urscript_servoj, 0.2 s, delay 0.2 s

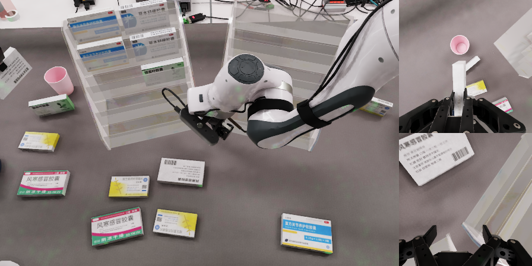R joints 16 44 33 -107 -55 158 -54, 451 16 54, 22 27 -94, 58 74 35, 88. L joints -40 -6 44 -129 5 130 26, 528 564 258, 7 0 -100, -43 -90 -3, 19. Camera -23 2 799, 52 3 -86, 0 -100 -4
servoj([0.2803, 0.7641, 0.5744, -1.8662, -0.9581, 2.7523, -0.9485]) # right
rq_move(1) # right
servoj([-0.6939, -0.0971, 0.7621, -2.2560, 0.0927, 2.2630, 0.4514]) # left
rq_move(201) # left

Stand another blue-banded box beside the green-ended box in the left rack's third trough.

servoj([0.2844, 0.7885, 0.5719, -1.8529, -0.9554, 2.7506, -0.9548]) # right
rq_move(0) # right
servoj([-0.6869, -0.2168, 0.6019, -2.2236, 0.1883, 2.1261, -0.1274]) # left
rq_move(203) # left
